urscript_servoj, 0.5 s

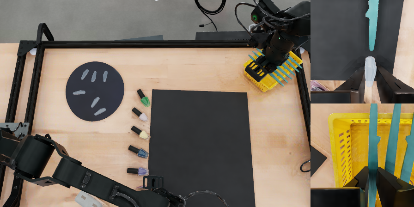R joints -56 99 65 -56 0 -7, 244 -301 67, -2 -3 -100, 66 -76 1, 6. L joints -21 136 107 -63 0 -20, -170 46 16, 0 3 -100, -100 3 1, 10. Camera -192 23 887, 37 2 -93, 1 -100 -2
servoj([-0.9713, 1.7361, 1.1341, -0.9853, 0.0070, -0.1233]) # right
rq_move(234) # right
servoj([-0.3619, 2.3665, 1.8726, -1.0941, 0.0040, -0.3486]) # left
rq_move(224) # left

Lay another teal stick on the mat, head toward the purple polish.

servoj([-0.9744, 1.7128, 1.1978, -1.0722, 0.0080, -0.1258]) # right
rq_move(249) # right
servoj([-0.3617, 2.3485, 1.9219, -1.1612, 0.0041, -0.3491]) # left
rq_move(199) # left
